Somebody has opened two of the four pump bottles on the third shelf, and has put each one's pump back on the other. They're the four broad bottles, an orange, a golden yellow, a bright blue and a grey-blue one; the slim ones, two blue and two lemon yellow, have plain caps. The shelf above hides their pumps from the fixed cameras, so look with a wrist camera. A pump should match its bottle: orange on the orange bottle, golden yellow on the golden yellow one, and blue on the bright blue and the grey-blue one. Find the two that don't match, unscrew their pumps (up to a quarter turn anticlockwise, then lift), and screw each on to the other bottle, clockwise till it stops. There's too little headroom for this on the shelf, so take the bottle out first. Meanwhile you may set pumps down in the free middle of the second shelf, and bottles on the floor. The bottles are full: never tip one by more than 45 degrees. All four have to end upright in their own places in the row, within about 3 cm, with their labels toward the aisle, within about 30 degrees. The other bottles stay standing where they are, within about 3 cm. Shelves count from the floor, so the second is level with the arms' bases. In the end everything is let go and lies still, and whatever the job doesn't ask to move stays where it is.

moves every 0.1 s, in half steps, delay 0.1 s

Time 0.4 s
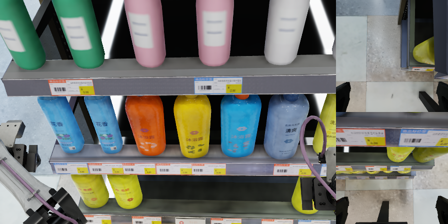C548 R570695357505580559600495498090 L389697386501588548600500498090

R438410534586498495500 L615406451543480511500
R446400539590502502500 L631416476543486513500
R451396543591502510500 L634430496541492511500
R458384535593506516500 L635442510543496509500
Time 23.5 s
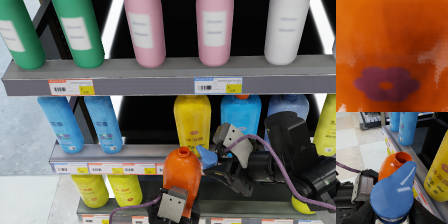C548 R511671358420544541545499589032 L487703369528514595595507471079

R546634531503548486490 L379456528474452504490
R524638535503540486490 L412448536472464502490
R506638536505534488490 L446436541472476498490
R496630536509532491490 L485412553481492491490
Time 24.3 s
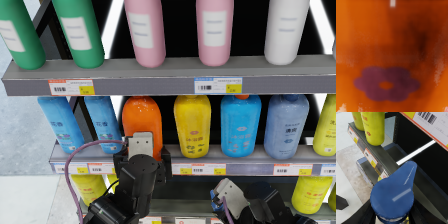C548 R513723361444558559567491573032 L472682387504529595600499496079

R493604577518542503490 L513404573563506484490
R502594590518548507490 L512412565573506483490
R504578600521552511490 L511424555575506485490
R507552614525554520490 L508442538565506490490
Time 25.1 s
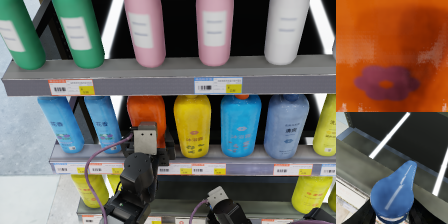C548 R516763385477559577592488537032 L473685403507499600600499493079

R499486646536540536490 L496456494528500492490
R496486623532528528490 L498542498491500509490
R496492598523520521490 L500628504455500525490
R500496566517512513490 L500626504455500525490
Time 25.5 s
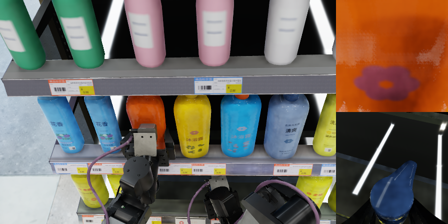C548 R515767404483548586598497521032 L473685403507496600600500493079

R501504544513508509490 L500622504457500523490
R506508526508504505490 L500622504457500523490
R505510516506504504490 L500622504457500523490
R505500512504502502490 L500622504457500523490
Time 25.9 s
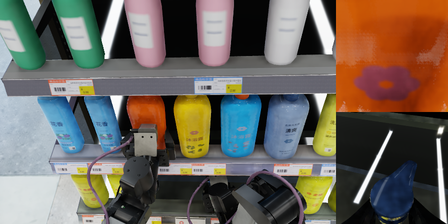C548 R514769409483544588598499519032 L473685403507496600600500493079

R505500510 L500622504457500523490
R505500510 L500564502479500511490
R505500510 L498502502500500500490
R504500508
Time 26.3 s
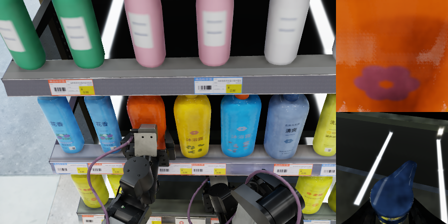C548 R514769409483543589598499519032 L474685403507495600600501493079

R506500508 L500506502
R506502506 L498508500
R502500504 L498508498
L498508498
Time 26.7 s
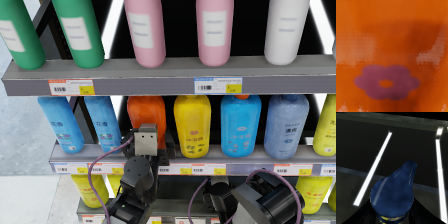C548 R515769410484543589598499518032 L474685403507495600600501493079

L498508498
L498508498
L498508498
L498508498
L498508498
L498508498
L498506498
L500506500
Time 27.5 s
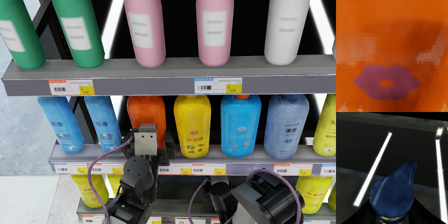C548 R515769410484543589598499518032 L474685403507495600600500493079

L500506500
L500506500
L500506500
L500506500
L500506500
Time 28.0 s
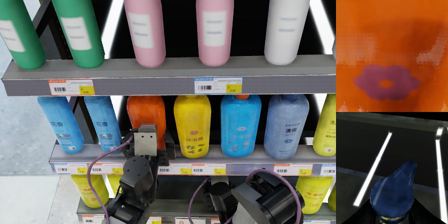C548 R515769410484543589598499518032 L473685403508495600600500492079

L500506500
L500506500
L500506502
L500506502
L500506502
L500506502
L500506502
R500500500500500500540 L502506502498500502514
R500500500500500500540 L504506502498500502511
R500500500500500500540 L504506500498500500510
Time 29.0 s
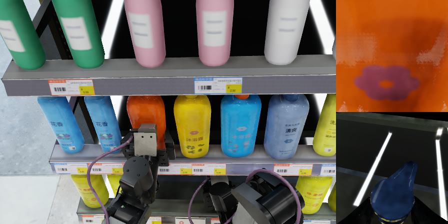C548 R515769410484543589598499518069 L473686403507496600600501493088

R500500500500500500521 L508500499
R501500490500500500517 L505496492
R503500482500500500507 L503494484502498500500
R509496455 L499494456
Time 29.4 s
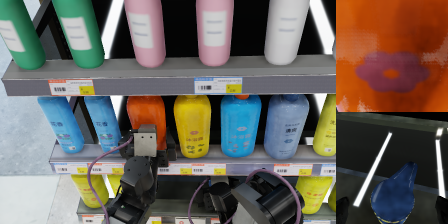C548 R515769410484543589598499518089 L472687403506498600600501494088

R518492431500504500500 L500494432
R518466411506508500500 L504492410500512502500
R520442407510512497500 L512492403496522504500
R523402414520520501500 L514482409487538509500
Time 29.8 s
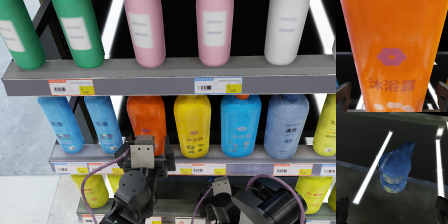C548 R516767397483543589598497520089 L472681389510493599599499490088

R525376424526526502500 L519474419477550515500
R534368430528532500500 L515452423473556516500
R544376429526534498500 L515446421467560516500
R554386430524536495500 L519458419465556514500
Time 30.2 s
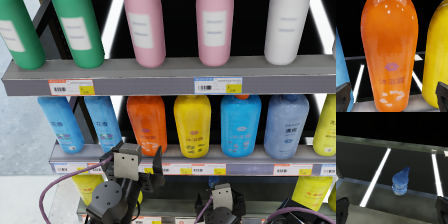C548 R514741386487524596599501513089 L468669377526499597597502474088

R558394430521534491500 L525470416463554512500
R560394436517532489500 L538496435467550510500
R560392442515530487500 L541514453471542510500
R558384458513528485500 L544526471476538505500
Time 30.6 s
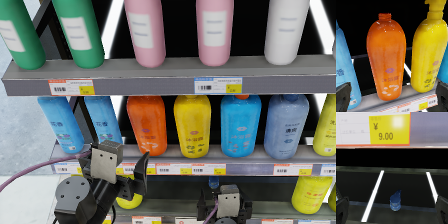C548 R518720376496509600600505504089 L466660366537511592593501462088

R552374473511524485500 L539520484486530505500
R550380493507520484500 L526510494494520502500
R547386507505514482500 L520500499500514502500
R538420528501508480500 L516494501502512502500
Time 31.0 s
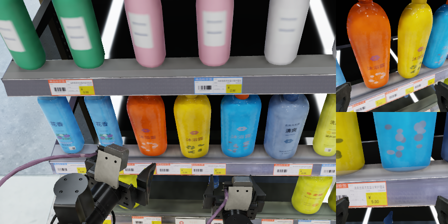C548 R523696374504500600600507496089 L469664363546518587589498454088

R531448544499506480500 L514492503504510504500
R515482541495500482500 L510492503504508502500
R500498534495494484500 L506492502504504502500
R493504518495492488500 L504490500
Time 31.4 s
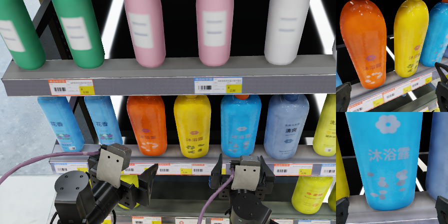C548 R528690381510499600600502490089 L470664364549519585587499451088

R495502508496494492500 L502490500
R496498500498496496500 L498490502
L494494504
L494496504
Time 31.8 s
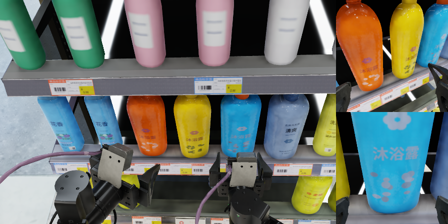C548 R528690382508499600600500492089 L471663363550517585586500449088

L496500504
L496502502
L498502502
R502498500
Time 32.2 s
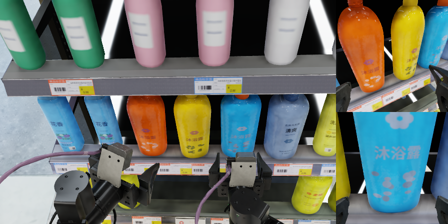C548 R527690382507500600600498493089 L471662364549517585587500450088

R502498500
hold
hold
hold
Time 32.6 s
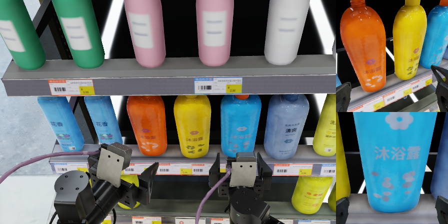C548 R527690382507500600600498493089 L471662364549517586587500451088

hold
hold
hold
R500498504500498500500
R499498510
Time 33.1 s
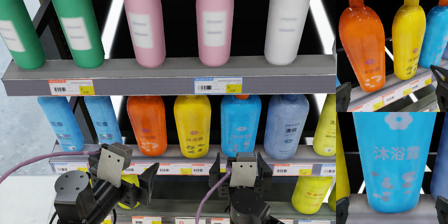C548 R528690382507500600600498493089 L471662364549517585587500450088

R500498526500496500500
R497500540500492500500
R496502558498492500500
R492502567500492500500
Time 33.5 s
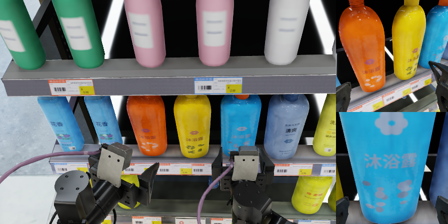C548 R530690386508501600600498492089 L471662364549517585587500450088

R490498565502494502500
R492496557502494504500
R497494540504498504500
R500490526504500506500
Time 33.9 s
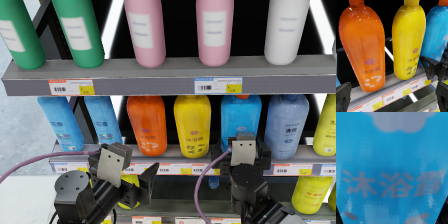C548 R530691397506503600600496494089 L471662364549517585587500450088

R497492514504500506500
R499494508504500504500
R498496504504500504500
R498496504
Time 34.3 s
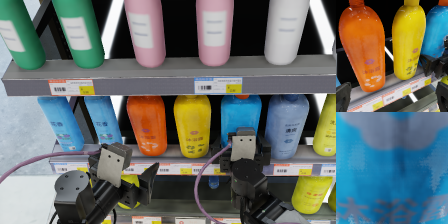C548 R530690398506502600600497494089 L471662364549517585587500450088

R498498504
hold
hold
hold
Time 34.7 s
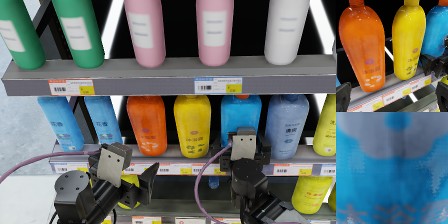C548 R530690399507501600600498493089 L471662364549517585587500450088

hold
hold
R500504500
R500506500
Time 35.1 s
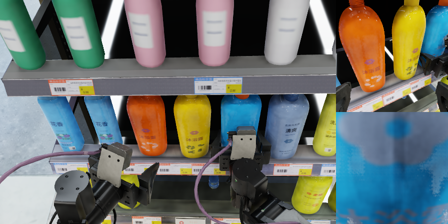C548 R530689399507500600600499493089 L471662364549517585587500450088

R500506500
R500506500
R500504500
R500504500
R500504500
R500504498
R500504500
R500504500
R500504500
R500504500
hold
R500504500
R500504500
R500504498498500500460 L500502500500500500463
R500504498498500500460 L500502500500500500463
R500504500498502500460 L500502500500500500479
R500504500498502500460
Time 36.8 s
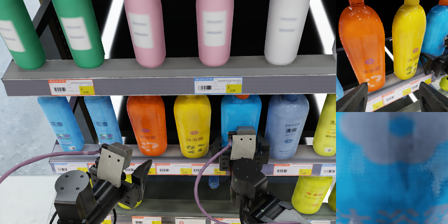C548 R530689399506500600600499494084 L471663364549518585587500450052

R500504500500500500460
hold
R500498500
R500492498
R500474498502500500490
R500456498506500502490
R500446498506500502490
R500436498510500501490
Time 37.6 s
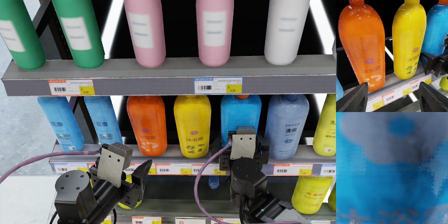C548 R529689399507501600600498494084 L471663364549518585587500450052

R502436498510500503490
R504436496514500505490
R504438496514500505490
R502438496516500507490
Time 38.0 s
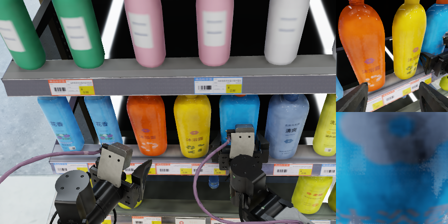C548 R529689399506504600600496494084 L471663364549518585587500450052

R502438496516500507490
R504438496516500507490
R504438496516502507490
R504440496517502509490
R504440496517502511490
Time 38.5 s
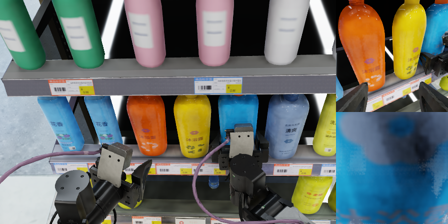C548 R529689399506504600600494494084 L471663364549518585587500450052

R506442496517502513490
R508448496513502513490
R508456494511504513490
R515476481493508508490
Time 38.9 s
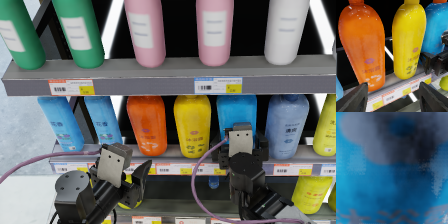C548 R529688399507505600599491494084 L471663364549517585587500450052

R522498471476512503490
R529502448464516502490
R536502430460520503490
R539494415462522502490 L504496498498502498500
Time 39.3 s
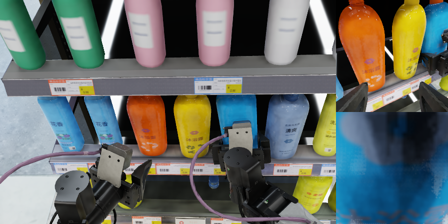C548 R530688394510522597599486493084 L471663364549517585587500450052

R544492407466526502490 L508494498496502498500
R546506409478528499490 L524486495488504495500
R547524415488530497490 L534480494482504493500
R542540429510530501490 L538476498473500492500
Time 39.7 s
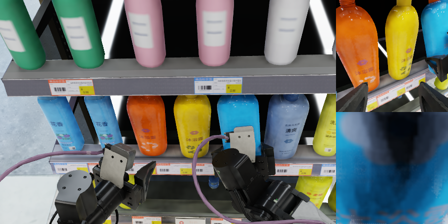C548 R530687381511537592599486494084 L477660361557518580582497443052

R535542444530528506490 L533486508467490492500
R529552456545524509490 L535492508464484494500
R526556462551520513490 L537496508464480496500
R506556474547504519490 L540496501468474498500
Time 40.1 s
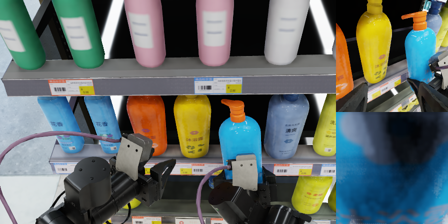C548 R529698371508529595599489495084 L488655358564526572576485437052

R489552481543490521490 L542498501472468500500
R485548485539480522490 L556508493480466505500
R485546487537474520490 L562518490487460509500
R487538489533474518490 L570546492495456518500
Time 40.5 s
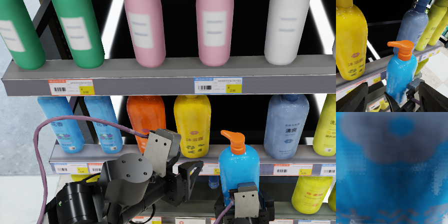C548 R527712368495514599600493506084 L502654353563535569578477441052

R485528489529476516490 L574568495504454526500
R488506495523484517490 L566584502512454531500
R490490497519490519490 L560586502518458531500
R494484498513494519490 L536570506520466525500
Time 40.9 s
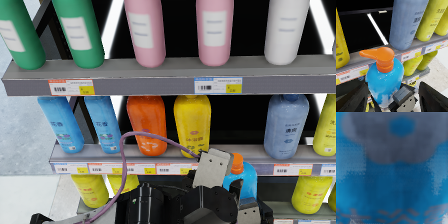C548 R526717366485506599599492515084 L519666349548543577587488452052

R498490498509496515490 L515548509519474519500
R500502498505496512490 L495520512515482513500
R500508498502496508490 L487506513513486509500
R500510498502496506490 L487502511511490509500
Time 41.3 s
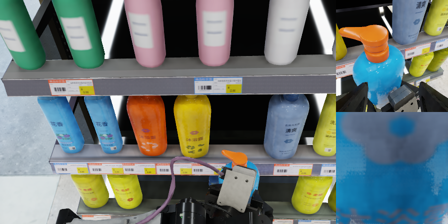C548 R525714366484501599599497516084 L524674349538541583592496460052

R500510498502498506490 L487504509509492511500
R500502500502498506490 L488506507507494512500
L488506507507494514500
R498494500 L492506504507496512500
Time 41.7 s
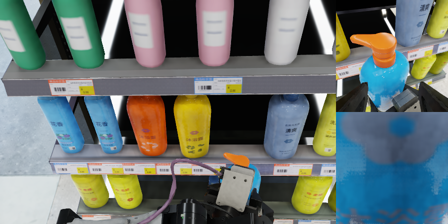C548 R526716366483500599599498517084 L523674350535540585593498463052

L494502504504498508500
L496496502
L496496502
R498504500 L498496500
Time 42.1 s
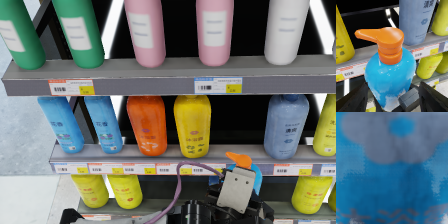C548 R526715366483499599599500517084 L523675350533540586593502464052

R498504500 L500496500
R498504500 L500496500
L500496500
hold
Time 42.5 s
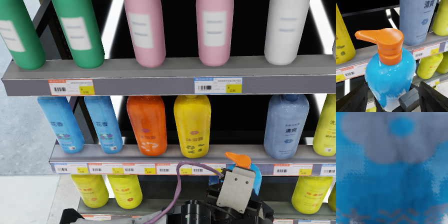C548 R525715366483499599599499517084 L522675350533539586593502464052

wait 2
L502498508
L503498516
L510498535
L515502553
L520506557
